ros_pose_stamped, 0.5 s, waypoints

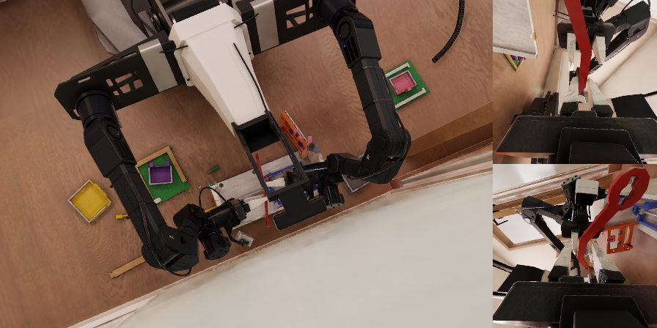R 271 -41 287, -1 100 -6, -22 -6 -97, 33. L 241 -9 291, -24 -96 13, 24 7 97, 13. Camera 328 -115 1494, -13 6 -99, 42 91 0
right_pose: {position: {x: 0.2714, y: -0.0414, z: 0.2866}, orientation: {x: -0.723, y: 0.076, z: 0.080, w: 0.682}}
right_gripper: {position: 0.0333}
left_pose: {position: {x: 0.2410, y: -0.0094, z: 0.2910}, orientation: {x: 0.659, y: -0.006, z: -0.172, w: 0.732}}
left_gripper: {position: 0.0134}

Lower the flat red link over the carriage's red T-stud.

right_pose: {position: {x: 0.2702, y: -0.0326, z: 0.2850}, orientation: {x: -0.723, y: 0.079, z: 0.084, w: 0.681}}
right_gripper: {position: 0.0299}
left_pose: {position: {x: 0.2409, y: -0.0094, z: 0.2911}, orientation: {x: 0.659, y: -0.005, z: -0.173, w: 0.732}}
left_gripper: {position: 0.0000}
